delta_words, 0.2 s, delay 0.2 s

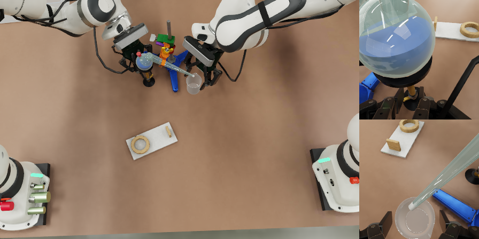R 36 1011 517, -41 81 -41, -70 1 71, 76. L -143 1015 558, 40 72 -57, -82 0 -58, 29. Camera 1067, -2 94 34, 100 2 0

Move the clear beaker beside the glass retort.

R right 47 up 22 away 43 tipaway 0 open 12 L left 35 up 24 away 52 cw 1 open 53
